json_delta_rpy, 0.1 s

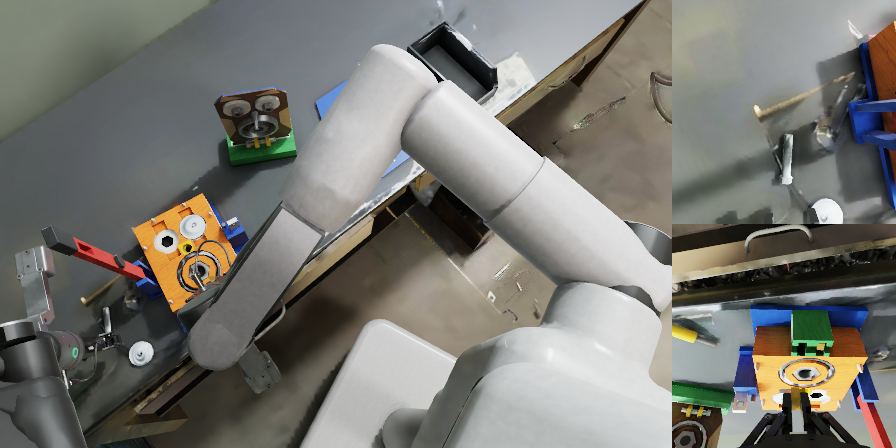R 452 -37 127, 41 -23 -88, 50 87 0, 8. L 578 141 61, 11 -9 -99, -64 -77 0, 33. Camera 193 22 965, 16 -28 -95, -87 -49 0

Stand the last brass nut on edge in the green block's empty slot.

{"right": {"position": {"x": -1.3, "y": 1.6, "z": -10.8}, "rotation": {"roll": 0.2, "pitch": -0.3, "yaw": -0.5}, "grip": 0.00}, "left": {"grip": 0.48}}
